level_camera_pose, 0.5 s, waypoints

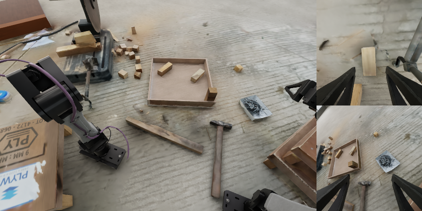R 479 398 326, -5 59 81, 90 38 -22, 79. L -432 610 439, -9 95 29, 95 -1 30, 56. Camera 701, 0 82 57, 100 -1 0
R620600331495559581590538478079 L392652360491595529595499530056

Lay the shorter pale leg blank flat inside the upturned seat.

R620600332495559581590538478078 L393653358491596527595500531056
